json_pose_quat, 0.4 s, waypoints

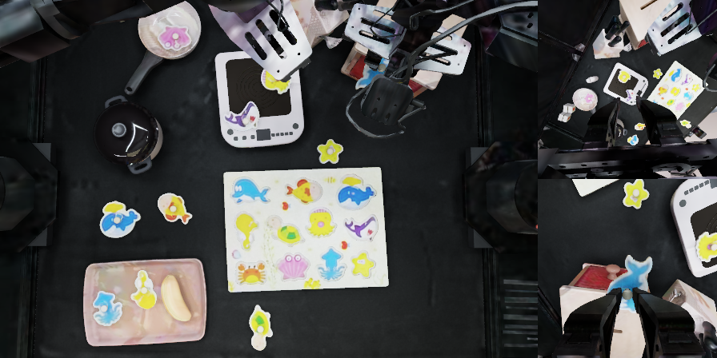R 190 -177 156, -1 -2 -100, 34 94 -2, 11. L 190 -4 260, 18 -25 -95, -80 -59 0, 26. Camera -12 3 677, 7 -2 -100, 1 -100 2
{"right": {"position": [0.190, -0.177, 0.156], "rotation": [0.004, -0.171, -0.985, 0.009], "gripper": 0.011}, "left": {"position": [0.190, -0.004, 0.260], "rotation": [0.069, 0.882, -0.445, 0.138], "gripper": 0.026}}

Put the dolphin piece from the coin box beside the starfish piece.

{"right": {"position": [0.172, -0.156, 0.066], "rotation": [0.002, -0.122, -0.993, 0.005], "gripper": 0.000}, "left": {"gripper": 0.025}}
